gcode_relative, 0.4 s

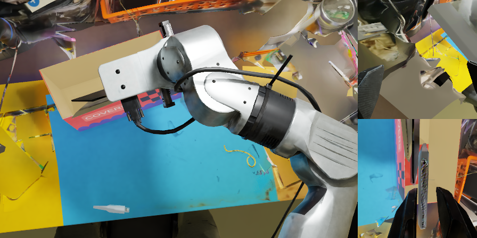R 325 -16 156, 17 26 -95, 91 33 25, 18. L 160 354 254, 70 -40 -59, -46 -88 4, 82. Camera 134 6 846, 17 -9 -98, 0 -100 9

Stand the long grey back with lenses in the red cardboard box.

T1 G91 G1 X-2.9 Y-2.7 Z14.9 A0.1 B-0.1 C-0.3 S19.0
